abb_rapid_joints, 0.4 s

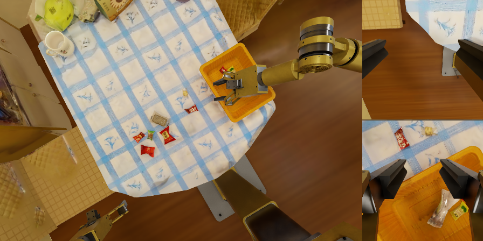R joints -18 69 32 -69 65 82 -9, 534 -86 120, 22 36 -91, 89 -45 4, 48. L joints 33 50 -63 -114 -78 135 -68, 353 472 136, 1 -3 -100, -4 -100 3, 91. Camera 475 109 908, 4 -2 -100, -51 -86 0
T_ROB_R: MoveAbsJ [-18.4,68.8,32.1,-69.1,64.9,82.0,-8.9], vmax, fine, tool0;
T_ROB_R: g_MoveTo 48.4;
T_ROB_L: MoveAbsJ [32.8,50.2,-63.0,-114.2,-78.2,134.9,-68.4], vmax, fine, tool0;
T_ROB_L: g_MoveTo 91.0;

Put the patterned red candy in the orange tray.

T_ROB_R: MoveAbsJ [-18.5,69.8,32.6,-66.7,66.0,81.2,-11.7], vmax, fine, tool0;
T_ROB_R: g_MoveTo 47.4;
